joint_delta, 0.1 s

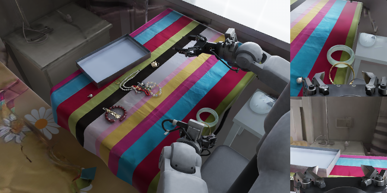R joints -76 80 32 115 8 -24 -7, 544 -202 112, 96 15 -24, 16 -99 0, 88. L joints 55 -7 21 -132 -40 10 21, 239 70 62, 16 -77 -62, -97 -25 5, 78. Camera 79 547 841, 41 -46 -79, -75 -66 0

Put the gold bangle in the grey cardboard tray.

L502450512522532519497499
